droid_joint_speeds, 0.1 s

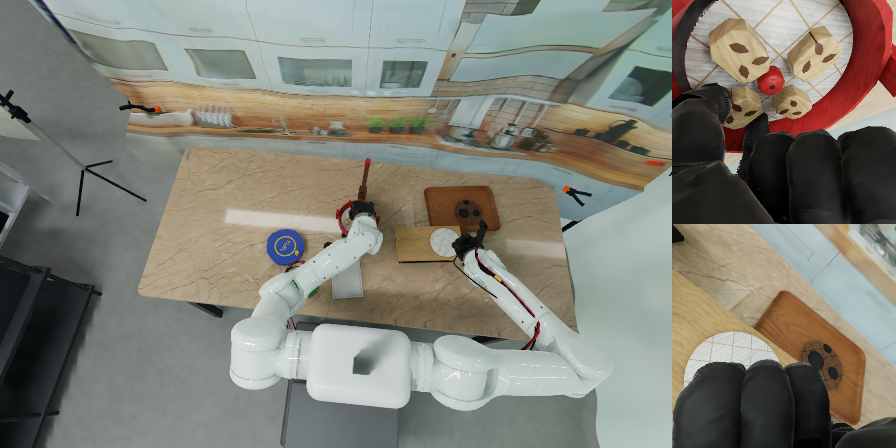R joints -58 -8 29 -112 135 -8 -41, 483 -362 204, 99 12 -2, 2 0 100, 89, tips -67 -87 183, -54 -211 202, -24 -119 108, -11 -113 98, 0 -120 88. L joints 55 -87 -35 -75 85 37 -50, 538 -25 105, 5 -11 -99, 95 32 1, 21, tips -38 137 199, -31 159 193, -32 128 106, -16 126 95, -5 130 83. Camera -38 54 1332, 40 2 -92, 9 -100 1

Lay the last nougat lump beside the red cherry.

[0.00, 0.00, 0.00, 0.00, 0.00, 0.00, 0.00, 0.04, 0.000, 0.000, 0.000, 0.000, 0.000, 0.000, 0.000, 0.000, 0.000, 0.000, 0.000, 0.000, 0.000, 0.000, 0.000, 0.02, -0.01, 0.00, 0.05, -0.01, 0.00, 0.05, 0.94, 0.000, 0.000, 0.000, 0.000, 0.000, 0.000, 0.000, 0.000, 0.000, 0.000, 0.000, 0.000, 0.000, 0.000, 0.000]
